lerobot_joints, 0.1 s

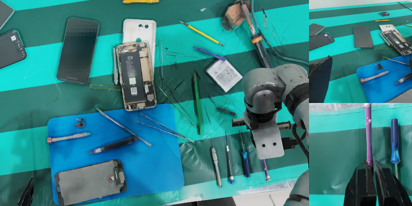R joints -68 -51 89 37 8 -75 87, 162 -212 38, -57 -12 -81, -1 99 -14, 6. L joints 16 19 74 -40 -23 47 -80, 167 273 180, 88 -40 -24, -40 -92 7, 80. Camera 148 17 859, 16 -2 -99, -14 -99 0
{"right_j1.pos": -68.4, "right_j2.pos": -51.0, "right_j3.pos": 89.3, "right_j4.pos": 36.7, "right_j5.pos": 7.6, "right_j6.pos": -75.3, "right_j7.pos": 87.3, "right_grip.pos": 7, "left_j1.pos": 15.8, "left_j2.pos": 19.2, "left_j3.pos": 74.1, "left_j4.pos": -39.8, "left_j5.pos": -22.6, "left_j6.pos": 47.4, "left_j7.pos": -80.4, "left_grip.pos": 100}

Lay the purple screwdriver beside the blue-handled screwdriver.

{"right_j1.pos": -67.2, "right_j2.pos": -49.1, "right_j3.pos": 88.4, "right_j4.pos": 40.0, "right_j5.pos": 5.5, "right_j6.pos": -76.9, "right_j7.pos": 86.2, "right_grip.pos": 0, "left_j1.pos": 15.8, "left_j2.pos": 19.2, "left_j3.pos": 74.1, "left_j4.pos": -39.8, "left_j5.pos": -22.6, "left_j6.pos": 47.4, "left_j7.pos": -80.4, "left_grip.pos": 100}
